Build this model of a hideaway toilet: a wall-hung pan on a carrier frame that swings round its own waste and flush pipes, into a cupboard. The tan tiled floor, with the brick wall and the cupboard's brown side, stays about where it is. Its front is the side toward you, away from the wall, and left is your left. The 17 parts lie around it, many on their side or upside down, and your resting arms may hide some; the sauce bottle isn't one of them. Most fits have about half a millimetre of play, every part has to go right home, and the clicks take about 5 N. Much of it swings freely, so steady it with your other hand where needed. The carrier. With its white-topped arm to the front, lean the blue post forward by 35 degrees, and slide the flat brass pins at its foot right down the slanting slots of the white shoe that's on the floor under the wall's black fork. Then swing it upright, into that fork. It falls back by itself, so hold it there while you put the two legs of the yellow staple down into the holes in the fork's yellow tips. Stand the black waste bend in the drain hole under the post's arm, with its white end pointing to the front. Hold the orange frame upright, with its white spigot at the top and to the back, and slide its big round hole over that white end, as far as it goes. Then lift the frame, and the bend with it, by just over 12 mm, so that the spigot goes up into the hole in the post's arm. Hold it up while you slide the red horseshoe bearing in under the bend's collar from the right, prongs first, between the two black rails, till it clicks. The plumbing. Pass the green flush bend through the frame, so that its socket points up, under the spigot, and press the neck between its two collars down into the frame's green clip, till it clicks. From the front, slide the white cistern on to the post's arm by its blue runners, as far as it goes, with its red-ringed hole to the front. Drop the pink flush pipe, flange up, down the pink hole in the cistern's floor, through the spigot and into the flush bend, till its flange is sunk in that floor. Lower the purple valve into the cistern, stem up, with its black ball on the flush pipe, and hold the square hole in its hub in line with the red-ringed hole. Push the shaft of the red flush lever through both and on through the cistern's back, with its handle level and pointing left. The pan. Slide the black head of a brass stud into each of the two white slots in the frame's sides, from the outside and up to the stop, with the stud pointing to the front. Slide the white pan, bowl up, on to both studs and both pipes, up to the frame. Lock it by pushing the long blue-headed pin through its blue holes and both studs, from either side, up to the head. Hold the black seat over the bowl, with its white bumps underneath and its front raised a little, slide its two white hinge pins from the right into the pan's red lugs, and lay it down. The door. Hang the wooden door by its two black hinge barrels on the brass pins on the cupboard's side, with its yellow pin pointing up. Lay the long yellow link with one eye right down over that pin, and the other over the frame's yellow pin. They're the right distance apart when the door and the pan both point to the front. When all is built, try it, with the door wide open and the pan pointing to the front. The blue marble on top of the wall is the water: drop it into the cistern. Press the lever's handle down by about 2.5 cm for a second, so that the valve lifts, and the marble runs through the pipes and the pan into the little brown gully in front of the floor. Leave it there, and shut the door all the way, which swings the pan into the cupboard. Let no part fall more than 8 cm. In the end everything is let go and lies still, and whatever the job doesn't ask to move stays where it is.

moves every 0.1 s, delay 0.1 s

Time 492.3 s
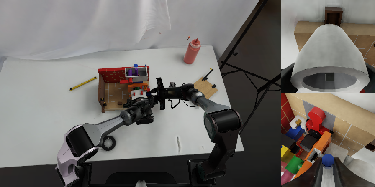C565 R508709347425561526511550414015 L497708336494587548401500487077

R495500499
R497501499 L499499501
R497501499
R497500499
R497500499
R497500499
R497501499
R497500499
R498500499
R498500499
R498501499
R498501500
R498500499
R498500499
R498500500500500501514
R498500499500500501511
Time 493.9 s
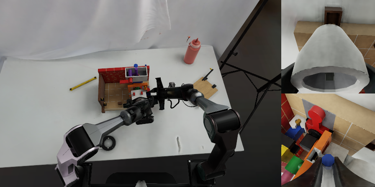C565 R507708347425561526511550414016 L497708336493587548401500487077

R498500499500500501508
R503502500
R504503501
R504502500
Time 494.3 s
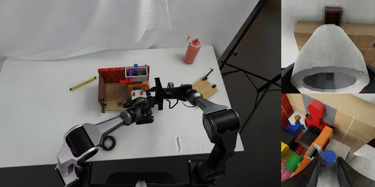C565 R505708347424560526510550414024 L497708336493587548401500487077

R503502500
R503501500
R512495498
R522488495500500498500
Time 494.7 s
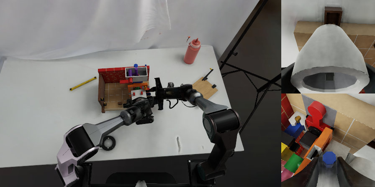C565 R506708347424560526510550414024 L497708336493587548401500487077

R526483492
R525479488
R514485489
R506491492
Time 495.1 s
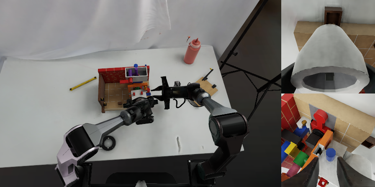C565 R514704346425561527510551414024 L497708336493587548401500487077

R501495494
R500496495
R499496496
R499496496
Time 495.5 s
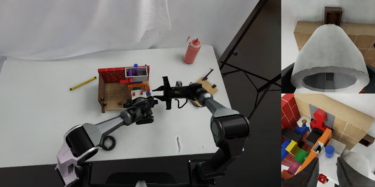C565 R515703346425561526511550414024 L497708336493587548401500487077

R499497497
R500498498
hold
hold
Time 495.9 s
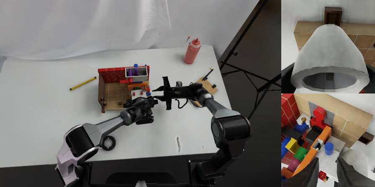C565 R515702345425561526511550414024 L497708336493587548401500487077

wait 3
L497500501500503500490
L495500500500505500490
L494500500500507500490
L494500500500507499490
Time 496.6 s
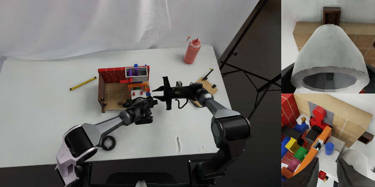C565 R515702345425561526511550414024 L496708336495587548401499490077

L494500499500507499490
L494500499500507499490
L494500499500507499490
L494500499500507499490
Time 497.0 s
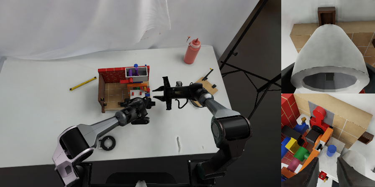C565 R515702345425561526511550414024 L494708336498587549400500498077

L496500499500504499490
L498500499
hold
hold
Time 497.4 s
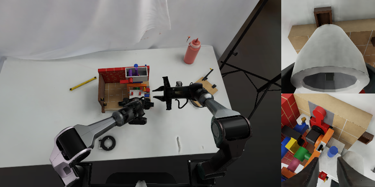C565 R515702345425561526511550414024 L493708336501587549400499502077

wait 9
L499500499500500499519
L499500499500500499519
L499500499500500499515
L503501492
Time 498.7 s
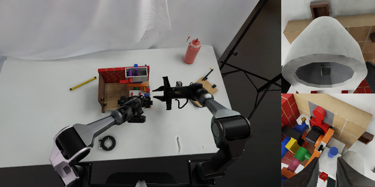C565 R515702345425561526511550414024 L491707339500587550400500501094

L505500489
L505500490
L504499493
L502498496
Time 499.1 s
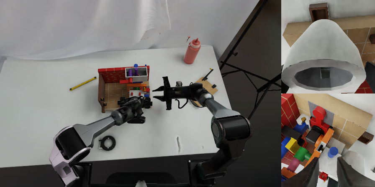C565 R515702345425561526511550414024 L492708338500587550400499503095

L501498498
hold
hold
hold
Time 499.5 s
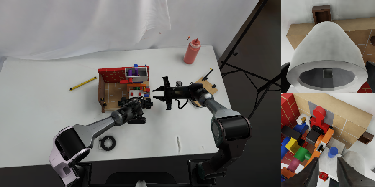C565 R515702345425561526511550414024 L492708337501587549400500503095

hold
L501491495
L502482489
L502476485500500501500
L501472485
L496480482499493499500
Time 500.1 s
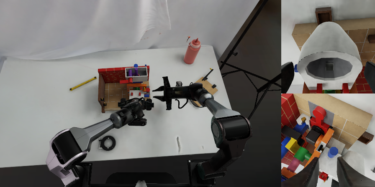C565 R515702345425561526511550414024 L493702333501587549400500502095

L491489479498486496500
L488495476497480493500
L485500474496478493500
L484504472496477493500
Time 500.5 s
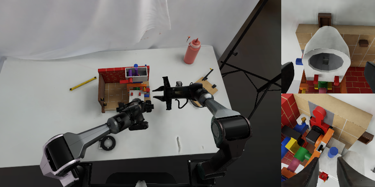C565 R515702345425561526511550414024 L491697326499588548401505489095

L485507471497477494500
L486510470498476494460
L486511470498476495460
L484514473499475496464
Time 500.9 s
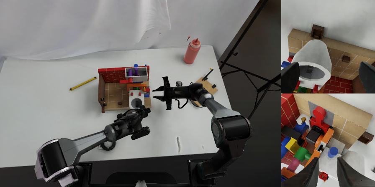C565 R515702345425561526511550414024 L488699316494589545407512464070

L482516476499475498483
L478522482498475500494
L476526487496476503500
L474530488495476505500
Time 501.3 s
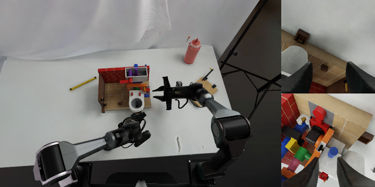C565 R515702345425561526511550414024 L482703309486590541421514441044

L473532488495476506500
L472532487495475507500
L471530487496475508500
L470529486496475509500
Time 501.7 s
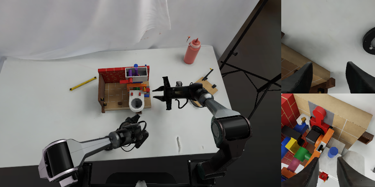C565 R515702345425561526511550414024 L475712304473591532437508423044

L469527485497476509500
L477519490498483507500
L479516490499485507500
L480514491499485507500
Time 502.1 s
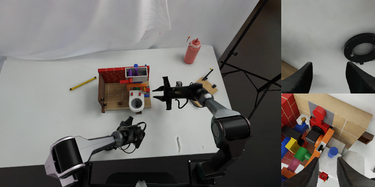C565 R515702345425561526511550414024 L468719300461589522455503411044

L479514490499485508500
L482511492499488507500
L483510494499491506500
L485510496499492505500
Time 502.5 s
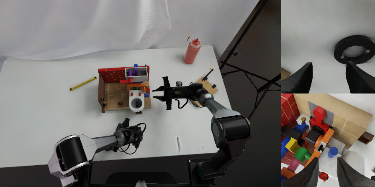C565 R515702345425561526511550414024 L464722297454587517466501406044

L485510496499493505500
L486510497499494504500
L487510497499494504500
L488511497500494504500
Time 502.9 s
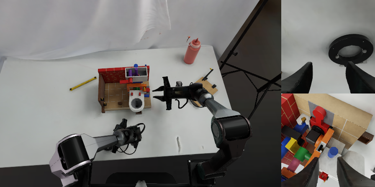C565 R515702345425561526511550414024 L461723296451586514471499404044

L490510497500495503500
L492508498500496502500
L494506499499497502500
L495505500
